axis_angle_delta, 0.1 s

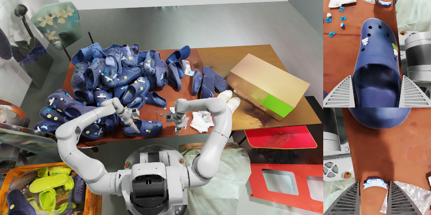R 468 -206 17, 0 0 -100, 99 -13 0, 65. L 499 105 76, -2 -38 -93, -100 -2 3, 105. Camera -146 -40 1298, 55 -4 -84, -7 -100 -1

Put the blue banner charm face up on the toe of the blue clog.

right position: 0.1 0.2 0.0; rotation: 0.27 -0.75 0.60 0.2; gripper: 6.5
left position: 0.0 0.0 0.0; gripper: 9.9
